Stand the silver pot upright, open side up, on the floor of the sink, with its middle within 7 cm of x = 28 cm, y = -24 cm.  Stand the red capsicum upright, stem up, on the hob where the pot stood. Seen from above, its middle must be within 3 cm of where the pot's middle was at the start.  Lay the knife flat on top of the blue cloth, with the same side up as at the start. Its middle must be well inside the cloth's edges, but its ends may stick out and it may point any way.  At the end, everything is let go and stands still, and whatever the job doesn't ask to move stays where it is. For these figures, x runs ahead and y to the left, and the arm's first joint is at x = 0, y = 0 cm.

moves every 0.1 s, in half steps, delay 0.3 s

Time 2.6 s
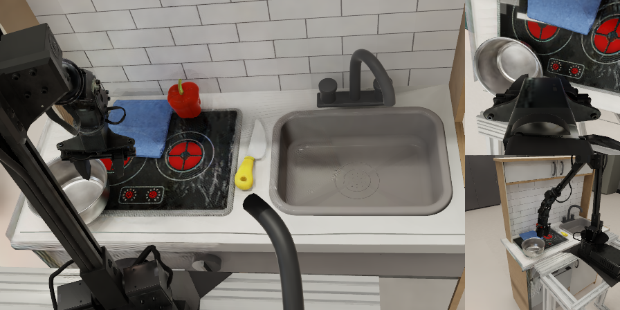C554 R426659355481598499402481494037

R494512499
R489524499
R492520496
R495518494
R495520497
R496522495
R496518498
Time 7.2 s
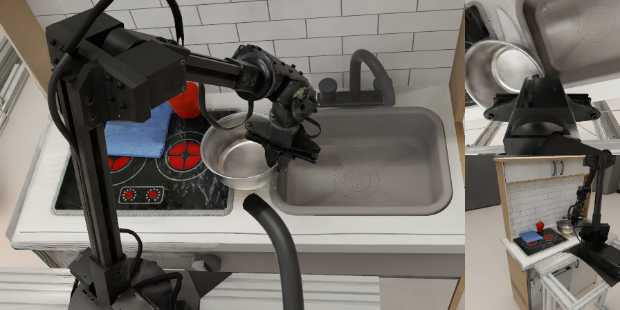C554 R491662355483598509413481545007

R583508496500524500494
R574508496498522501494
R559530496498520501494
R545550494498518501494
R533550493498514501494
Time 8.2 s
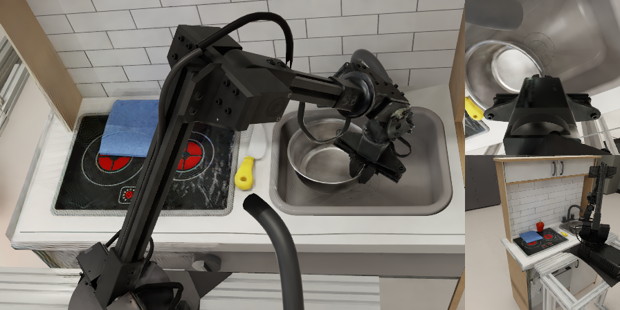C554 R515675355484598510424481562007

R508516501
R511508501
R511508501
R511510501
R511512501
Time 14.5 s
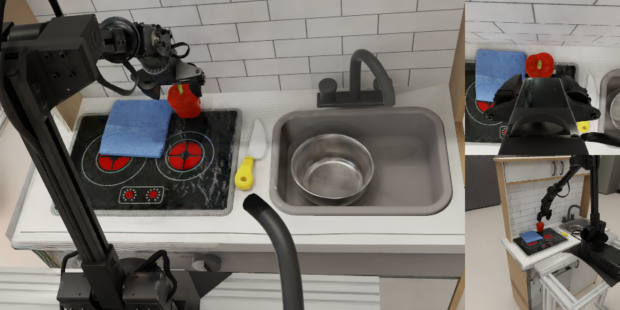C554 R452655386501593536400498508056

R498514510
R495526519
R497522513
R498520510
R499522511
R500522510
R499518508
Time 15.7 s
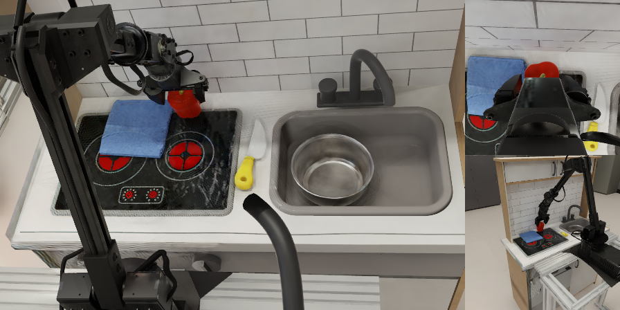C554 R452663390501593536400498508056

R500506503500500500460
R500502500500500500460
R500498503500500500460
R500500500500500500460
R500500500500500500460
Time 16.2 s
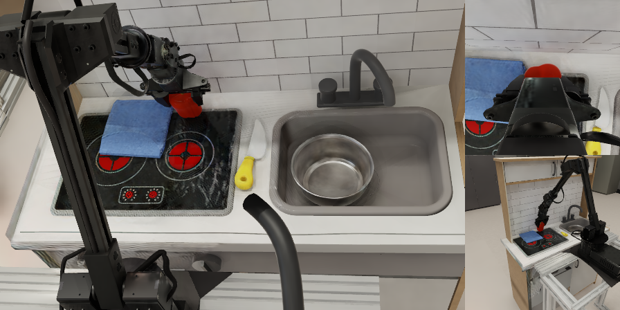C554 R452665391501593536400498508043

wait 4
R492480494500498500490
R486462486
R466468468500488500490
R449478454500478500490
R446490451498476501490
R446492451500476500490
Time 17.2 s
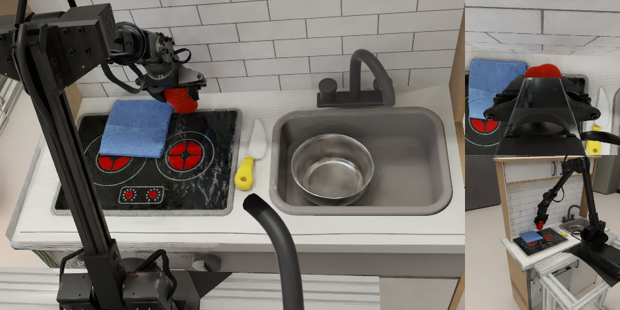C554 R449661390500593538400498506043

R446494451502472499490
R442496449500470500490
R444496451501472502490
R444496451503472500490
R442496449502470499490
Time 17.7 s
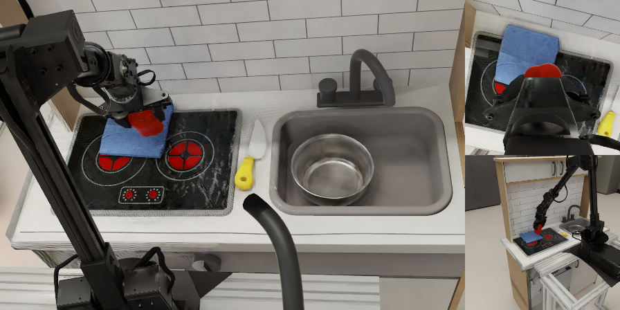C554 R436660377492594534401498484043

R444496448500470500490
R444496448500470500490
R446498451502472499490
R466496468503482500490
R473504473501488502490
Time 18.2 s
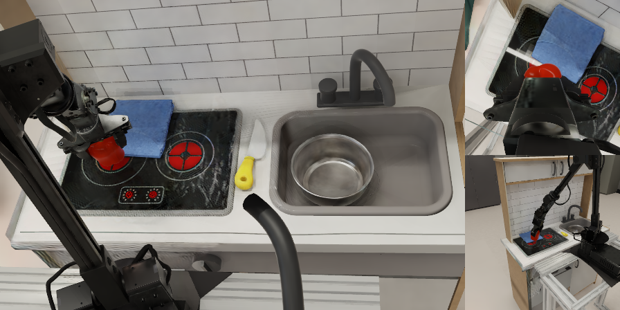C554 R422660365484594532408497462043

R475510476501490502490
R475514474500490500490
R481514477499494498490
R485510482499494498490
R489510483
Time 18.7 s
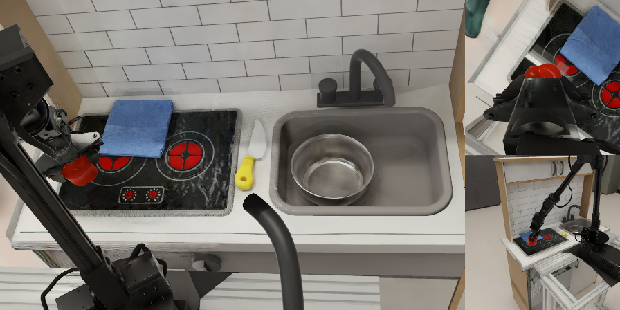C554 R414660359480592532413498451043

R494512489
R498516491
R501518492
R501518492
R501512494
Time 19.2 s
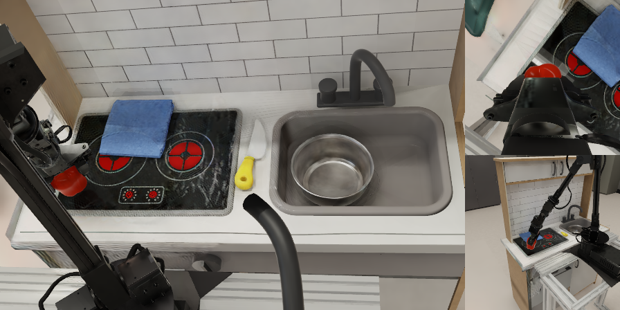C554 R411663357479593532414498449043

R503508495497498500514
R502504496500498500514
R503502497500500500512
R503502497
R503502497
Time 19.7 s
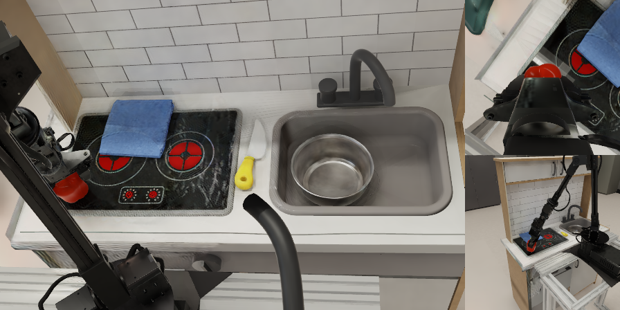C554 R410665356479593531415498448055

R503502497
hold
hold
hold
hold
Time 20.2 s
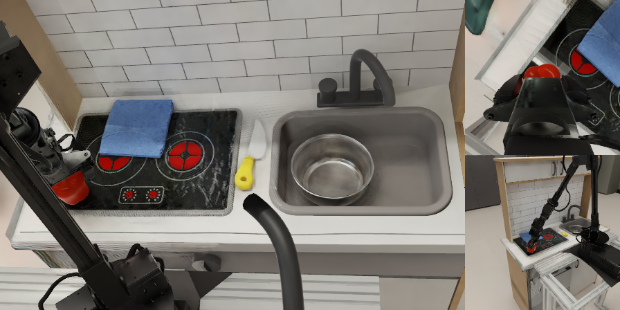C554 R411665356479593531414498448056

hold
R512480493
R518458485
R541454487500506500480
R558460491498508501480
R563470492494512499489
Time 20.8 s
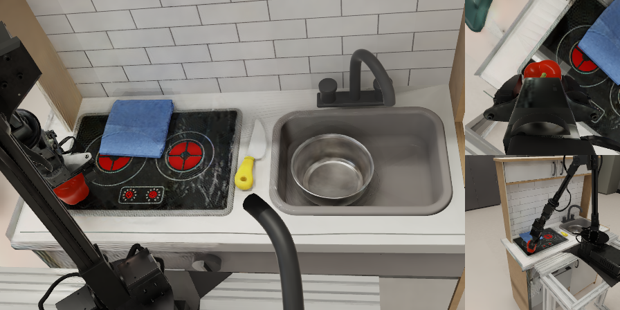C554 R412663353479593529415498447056

R567484499493522498500
R574496501490526498500
R567502502487524497500
R569506505487526497500
R574508508487526497500
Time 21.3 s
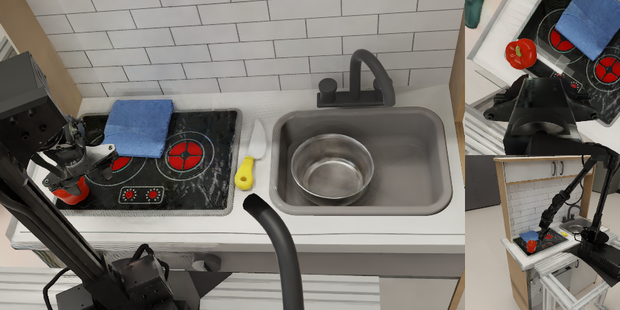C554 R426658351483595526410497456037

R567508509487526497500
R567510512487526497500
R571508519486526496500
R567506518487524497500
R565508522487526497500
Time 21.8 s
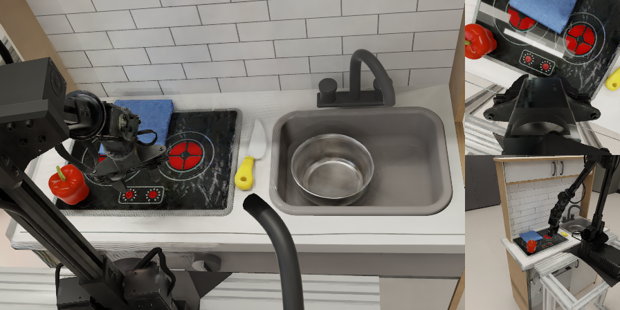C554 R442660352490598518403494476037

R570510525486528496500
R564508524487526497500
R559510524490524498500
R553510521490522498500
R548510517490518498500
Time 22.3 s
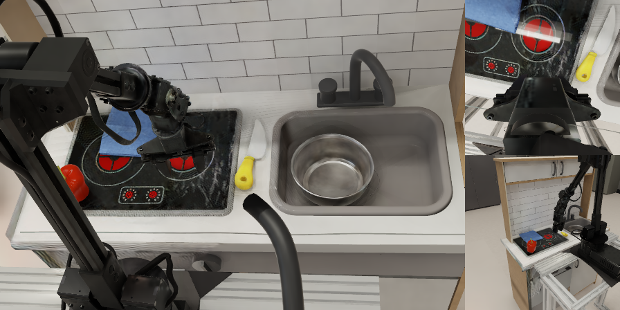C554 R457662357495600508400495494037

R541508515492516496500
R531506513493514498500
R525506508497510500500
R521508506499506498500
R519508507
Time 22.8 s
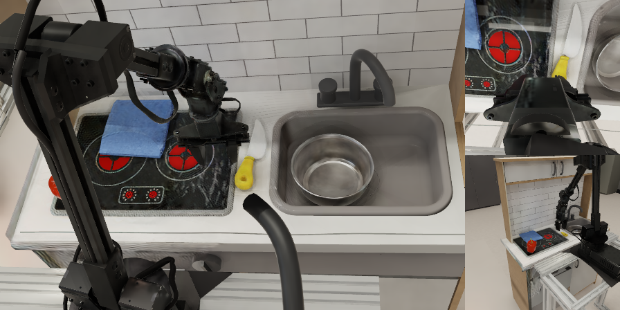C554 R467665361497600502400497506037

R518508509499504498500
R518506509
R519506507
R515506506502504499500
R511502504
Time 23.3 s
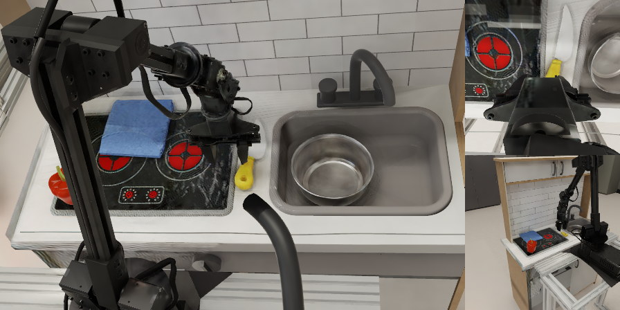C554 R470667363497600500400497509037

R509498505
R507496505
R507498505
R507496505
R507498502
R504498502
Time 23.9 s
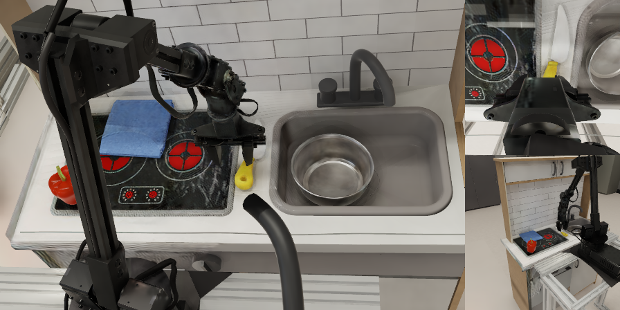C554 R471668363497600499401497510037

hold
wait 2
R508514501
R516526500
R513526497
R506522498
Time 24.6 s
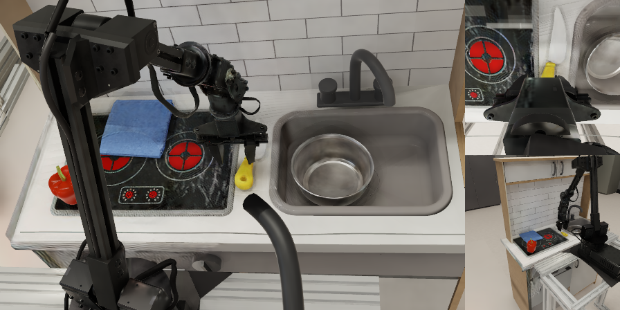C554 R472669363498600500401498511037

R503520500
R502520499
R506516498498500501490
R513510500500500500490
R513506500500500500494
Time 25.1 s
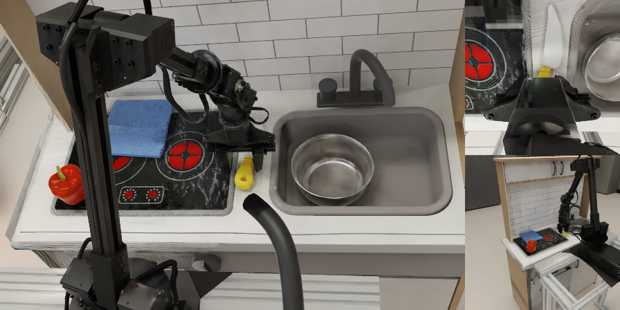C554 R474674363498600500401498512037

R506510498
R503512500
R500510500
hold
R500504500500498500474
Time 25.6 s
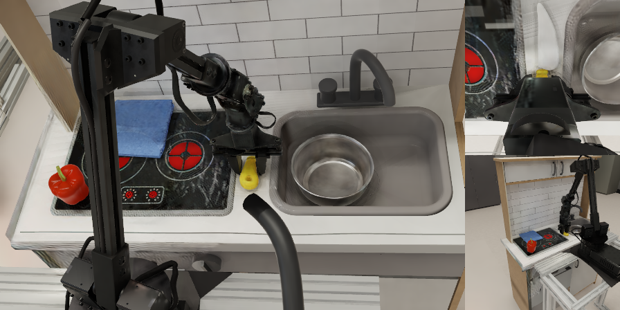C554 R476676363497600499401497513027

R500504500500498500474
R500504500500498500478
R497504500500498500478
R500502500500498500478
hold
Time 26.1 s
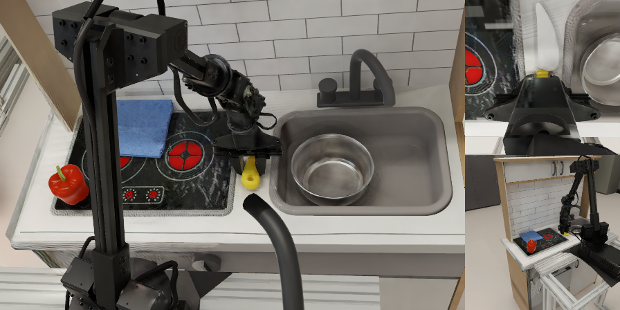C554 R476676363497600499401497512024

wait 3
R491484502
R485466504
R461464512500490500490
R438468520500484500490
R437474521500484500490
R433480522500480500490
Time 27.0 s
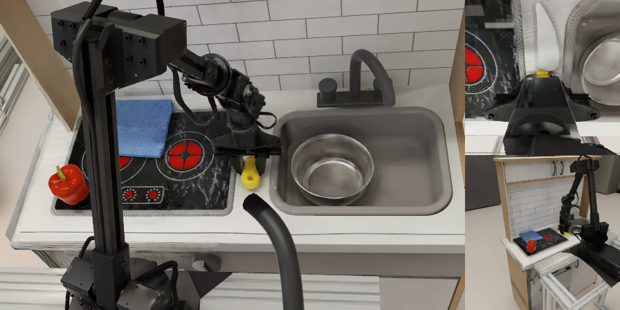C554 R475674364498600500401498510024

R428486523500478500490
R424488521500478500490
R424486524500476500490
R422486525500476500490
R424486524500478500490
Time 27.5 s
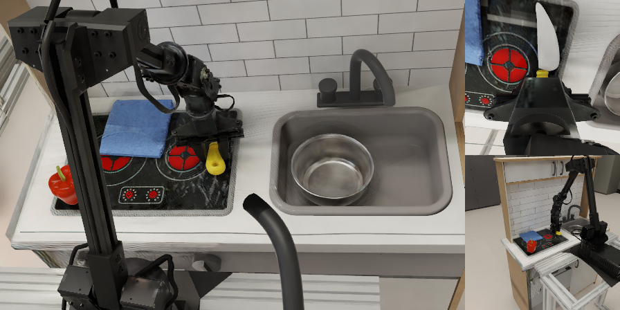C554 R460672369498600499400498492024

R424488524497476500490
R424490521497476500490
R432492518499480498490
R449492511499486498490
R461498506498492501490
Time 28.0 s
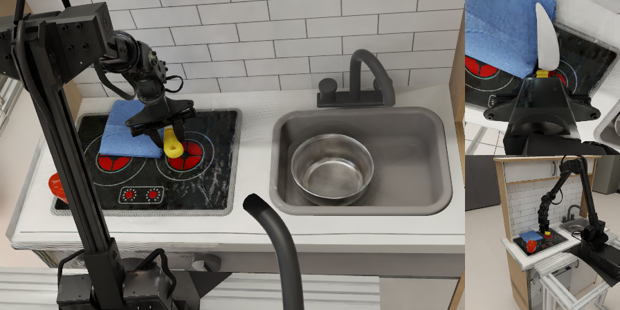C554 R443670376498600500404498471024

R465504505497496500490
R467506504497496500490
R471504503
R477502501497498500490
R480500501
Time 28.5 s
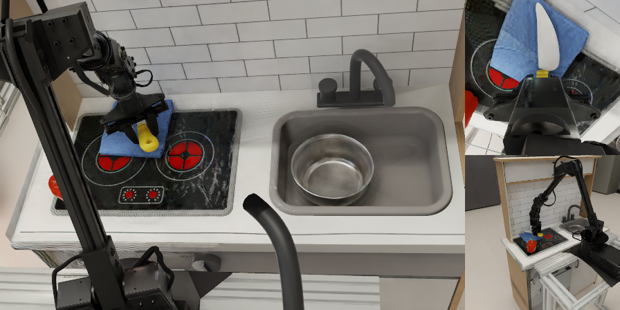C554 R434671379498600500407498462024

R484502500
R487506497
R490506498
R490504498
R490498500501502502518
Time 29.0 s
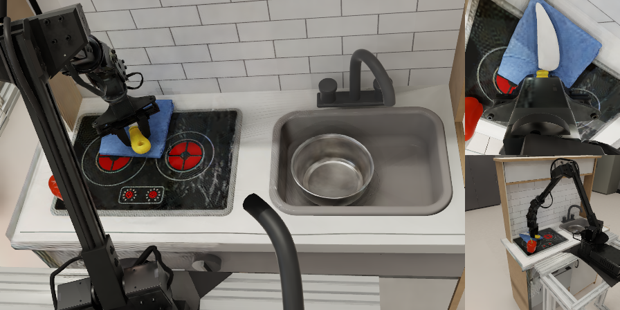C554 R432673379499600499408498460024

R492498499500502500518
R492496499500502500514
R493496498
R495496497
R495498497
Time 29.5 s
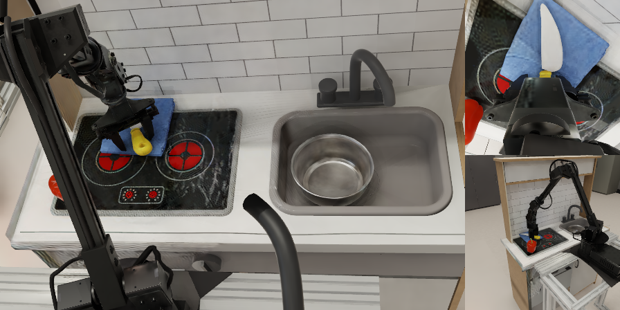C554 R431674379499600499408498460040

R496498498
R497498497
hold
hold
hold
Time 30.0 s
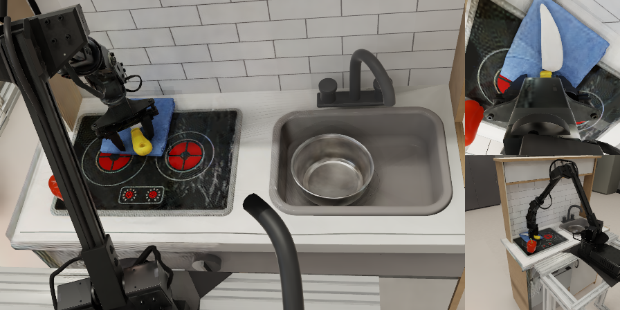C554 R431674379499600499408498461040

R502480499
R505462496
R520438486
R534418485
R552418475
R563424469
R558444476
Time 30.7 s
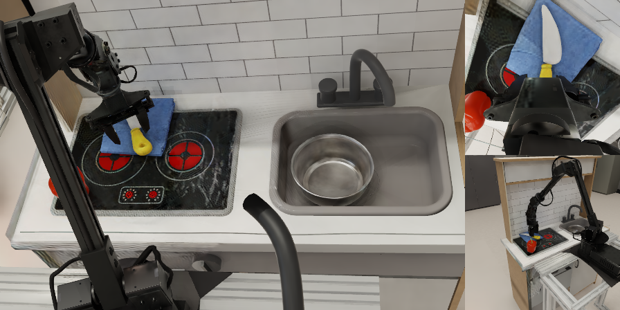C554 R431664377499600498408498460040

R546460483
R527480488
R516490494
R509498495
R509498495
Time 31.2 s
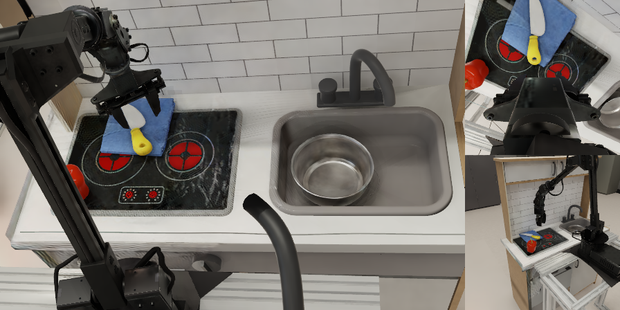C554 R440652373498600500408498460040

R509498495
R509498495
R506498498
R504500499
hold
hold
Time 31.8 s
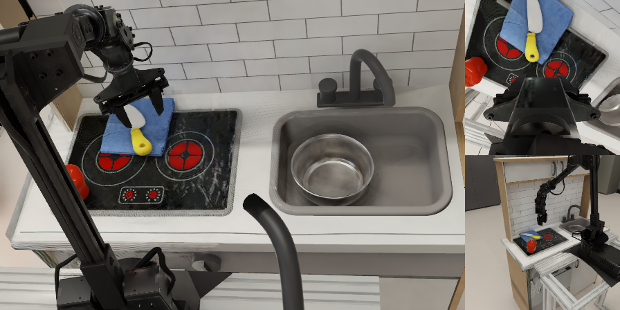C554 R441652372498600499408498460040

hold
hold
hold
hold
hold
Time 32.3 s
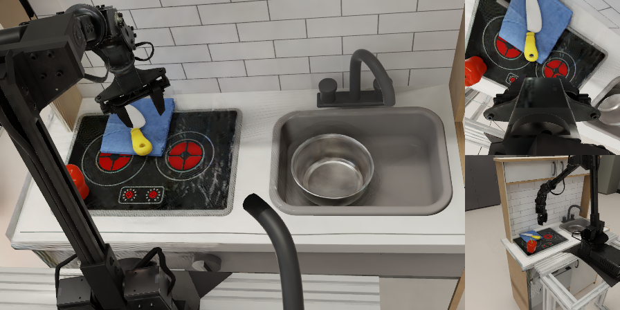C554 R441652372498600499408498460040

hold
hold
hold
hold
hold
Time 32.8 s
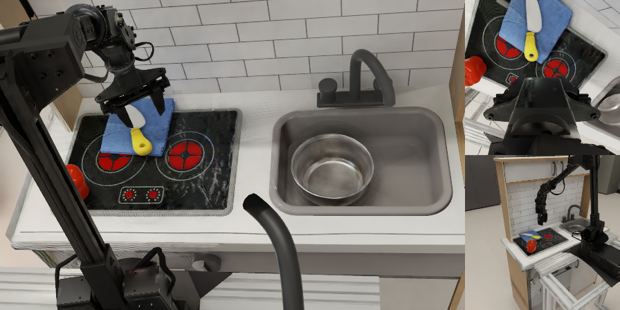C554 R441652372498600499408498460040

hold
hold
hold
hold
hold
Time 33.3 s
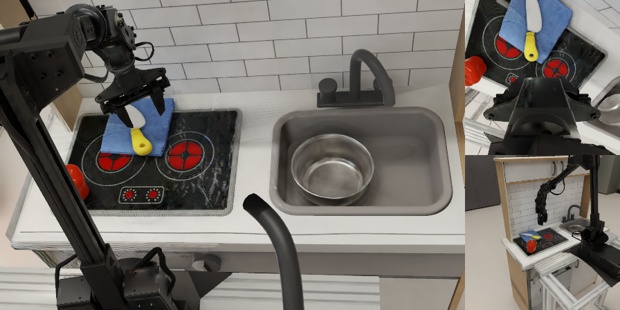C554 R441652372498600499408498460040

done
